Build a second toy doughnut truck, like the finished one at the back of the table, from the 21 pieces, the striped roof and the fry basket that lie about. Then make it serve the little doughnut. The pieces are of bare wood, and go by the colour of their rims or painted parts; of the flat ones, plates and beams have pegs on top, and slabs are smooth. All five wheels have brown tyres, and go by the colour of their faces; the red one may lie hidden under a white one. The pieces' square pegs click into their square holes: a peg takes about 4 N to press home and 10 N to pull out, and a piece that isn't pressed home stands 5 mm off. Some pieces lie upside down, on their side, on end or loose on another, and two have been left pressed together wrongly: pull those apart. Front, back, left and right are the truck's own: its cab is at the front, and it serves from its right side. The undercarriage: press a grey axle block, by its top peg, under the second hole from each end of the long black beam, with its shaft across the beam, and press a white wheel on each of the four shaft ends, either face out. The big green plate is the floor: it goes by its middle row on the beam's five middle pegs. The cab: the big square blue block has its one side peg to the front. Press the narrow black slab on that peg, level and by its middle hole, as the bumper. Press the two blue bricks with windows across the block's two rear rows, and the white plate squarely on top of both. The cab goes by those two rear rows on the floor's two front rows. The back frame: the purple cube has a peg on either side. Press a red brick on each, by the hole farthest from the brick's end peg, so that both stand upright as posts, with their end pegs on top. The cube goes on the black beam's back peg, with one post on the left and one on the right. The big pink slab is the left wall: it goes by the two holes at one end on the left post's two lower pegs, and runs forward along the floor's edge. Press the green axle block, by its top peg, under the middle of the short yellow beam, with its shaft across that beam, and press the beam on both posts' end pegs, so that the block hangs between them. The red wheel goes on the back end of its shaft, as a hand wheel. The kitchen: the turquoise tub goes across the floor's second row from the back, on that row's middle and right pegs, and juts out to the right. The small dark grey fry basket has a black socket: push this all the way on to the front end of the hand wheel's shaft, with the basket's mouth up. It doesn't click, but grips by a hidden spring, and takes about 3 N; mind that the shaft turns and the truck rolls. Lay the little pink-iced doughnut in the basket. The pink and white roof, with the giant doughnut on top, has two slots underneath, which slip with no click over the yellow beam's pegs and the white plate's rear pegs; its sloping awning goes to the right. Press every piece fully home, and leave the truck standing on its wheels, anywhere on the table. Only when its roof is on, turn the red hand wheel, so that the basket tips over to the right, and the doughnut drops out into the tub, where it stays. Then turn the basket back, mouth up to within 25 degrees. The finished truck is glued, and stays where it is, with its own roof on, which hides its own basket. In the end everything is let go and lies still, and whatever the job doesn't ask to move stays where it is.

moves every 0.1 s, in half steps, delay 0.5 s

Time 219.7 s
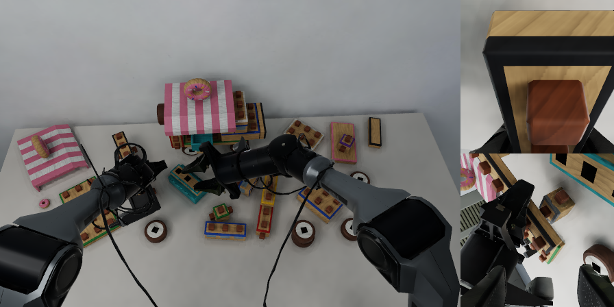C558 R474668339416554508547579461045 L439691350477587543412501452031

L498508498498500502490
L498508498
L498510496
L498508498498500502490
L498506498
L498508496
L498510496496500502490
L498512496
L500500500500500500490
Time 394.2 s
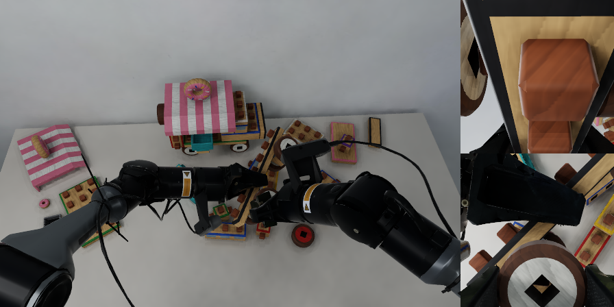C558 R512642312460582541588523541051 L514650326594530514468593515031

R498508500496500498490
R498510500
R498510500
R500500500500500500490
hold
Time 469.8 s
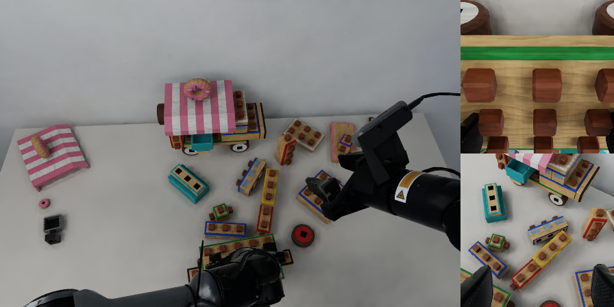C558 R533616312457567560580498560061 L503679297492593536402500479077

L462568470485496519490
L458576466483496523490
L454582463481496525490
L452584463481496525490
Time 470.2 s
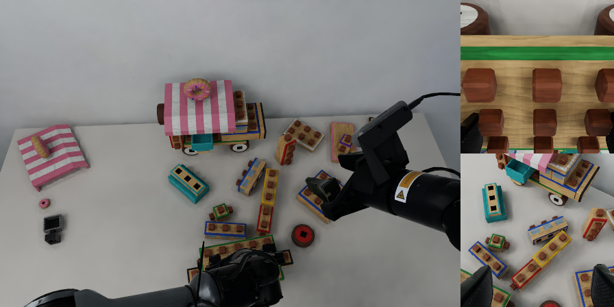C558 R533616312457567560580498560061 L502680297492593536402500479077

L450588459479496527490
L446592457479494527490
L444596455476494529490
L442598453476494531490
L439598451474494531490
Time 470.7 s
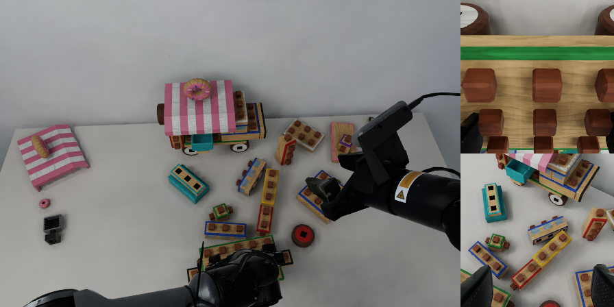C558 R533616312457567560580498560061 L502680297493593537402501479077

L437600449474494531490
L437600449474494533490
L437596451474494533490
L439592451476492531490
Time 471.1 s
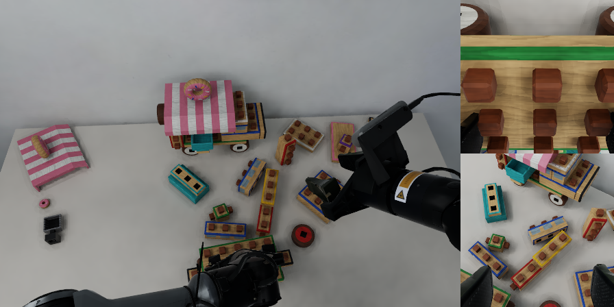C558 R533616312457567560580498560061 L502680297493593537402501479077

L441592451476492531490
L441592451476492531490
L440592453476492531490
L440592453476492531490
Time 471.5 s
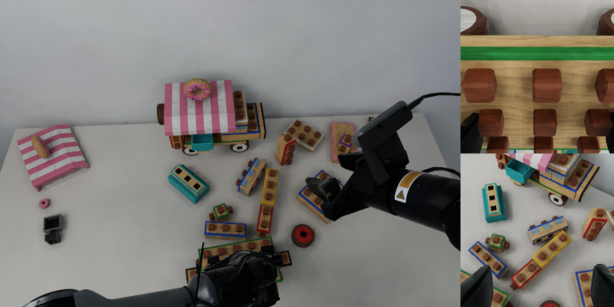C558 R533616312457567560580498560061 L502681297493593536402500480077

L440592453476492531490
L440592453476492531490
L440592453476492531490
L440592453476492531490
L440592453476492531490
L440592453476492531490
L463560472485494519490
L488526491494496508490
L500508500498498502490
L510492507502498498490
L508498504
L506502502
L504502502
L504502500
L504502500
L504502500
L504502502
L502502502
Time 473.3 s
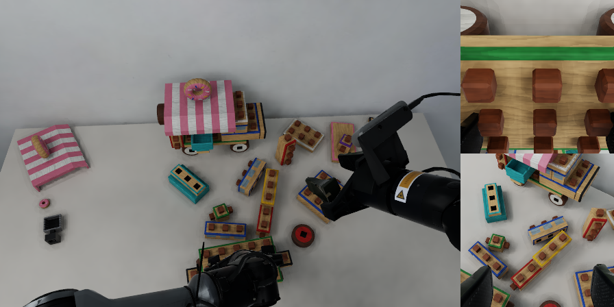C558 R533616312457567560580498560061 L502681297493593536402500479077

hold
hold
hold
hold
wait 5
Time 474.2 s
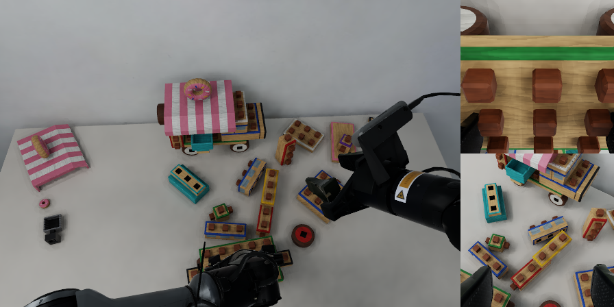C558 R533616312457567560580498560061 L502681297492593536402500479077

hold
L500502500498500500514
L500502500498500500514
L500502500500500500513
L498504498
L498504498
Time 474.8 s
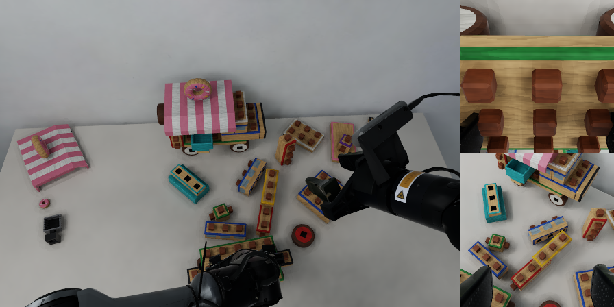C558 R533616312457567560580498560061 L503681297492593536402500479078

L498504498
L496504498
L496496494
L495486490
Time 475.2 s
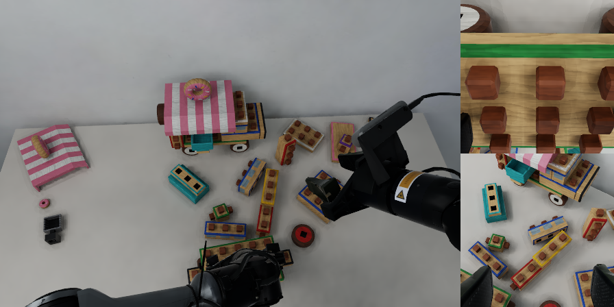C558 R533616312457567560580498560061 L503681297493593537402501478091

L493462486500496500500
L495436480500492494500
L489426483501480484500
L482430491501470476500
L476440497501464472506
L472446501501462472506
L466450502501462472506
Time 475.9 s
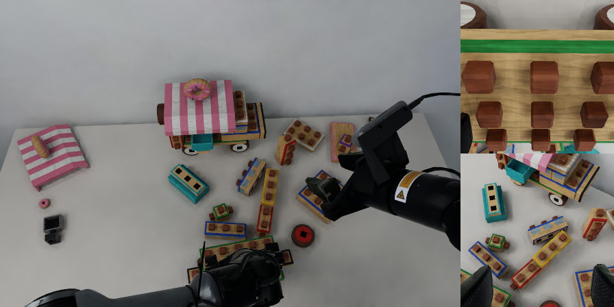C558 R533616312457567560580498560061 L502677297492592537403501477091

L462454502501460472500
L460456500501460472500
L462458500499460472500
L462458498499462472500
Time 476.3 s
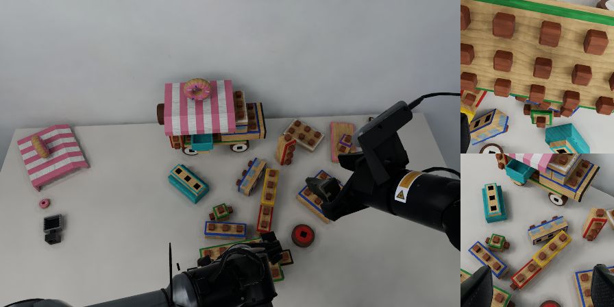C558 R533616312457567560580498560061 L500665297500592539411517458097

L460460496499462472500
L458460494498462470500
L458460494498462470500
L460462494498462470500
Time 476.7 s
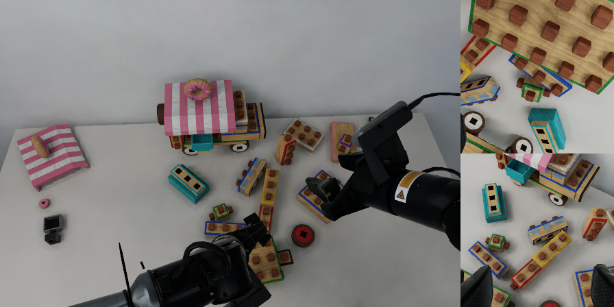C558 R533616312457567560580498560061 L496657298505591541424530443099

L460464492498462470500
L464468492498462468500
L470470492498462468500
L490478497498464466500
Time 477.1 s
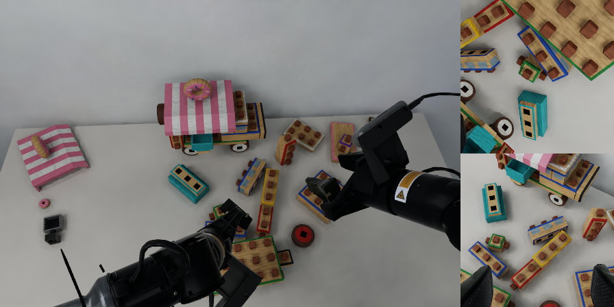C558 R533616312457567560580498560061 L490649298512589544443542429099

L508484502498466464500
L540498510498472460500
L567506516498474458500
L559508513498484468500
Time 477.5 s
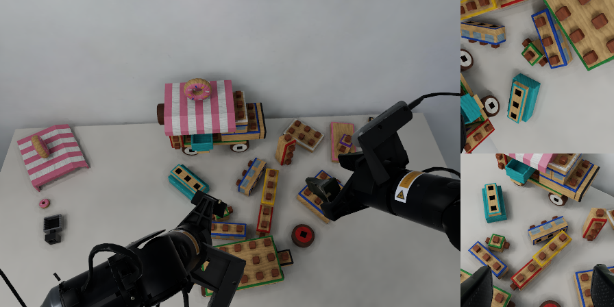C558 R533616312457567560580498560061 L484642298517587547470550419099

L566520510497490474500
L576526506497494476500
L590532505495494474500
L568524504497498482500
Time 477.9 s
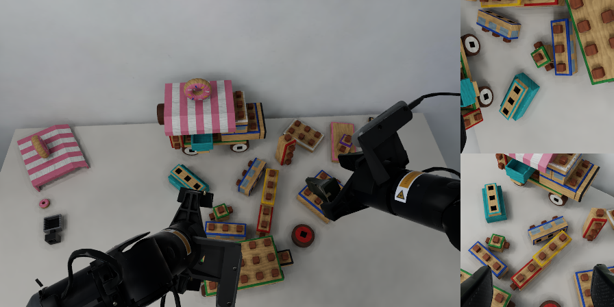C558 R533616312457567560580498560061 L489641300526583550495553415099

L568522502497498482500
L576520498497498478500
L590524497497498474500
L568518498499500480500
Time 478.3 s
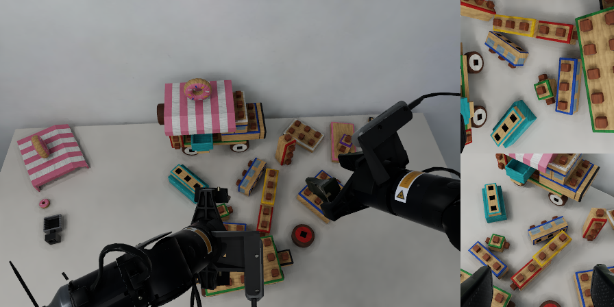C558 R533616312457567560580498560061 L500646301532581550507550414099

L568518494497500480500
L575522488493500478500
L587528485491500474500
L567520488495500480500
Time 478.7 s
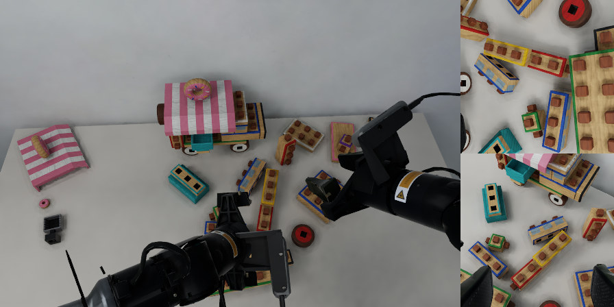C558 R533616312457567560580498560061 L509650301537579549513548413099

L565522483493500480500
L571524480491500477500
L583532474487500473500
L563522479491502479500
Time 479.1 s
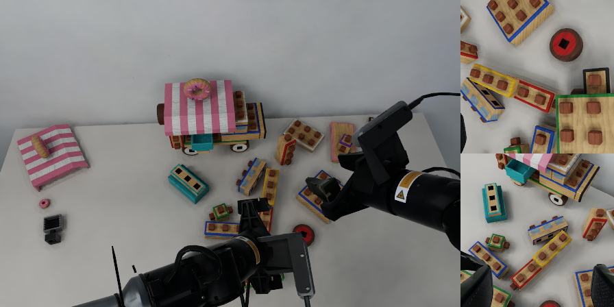C558 R533616312457567560580498560061 L521656300545577546520542411099

L563524485489500479500
L569528492487496477500
L581536492483494475500
L576542510483488475500
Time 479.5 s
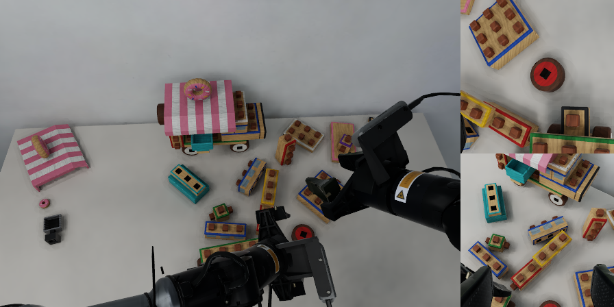C558 R533616312457567560580498560061 L529660298550575544525536410099

L566540532483482477500
L556536543485480479500
L541530560487478483500
L526528573491478485500
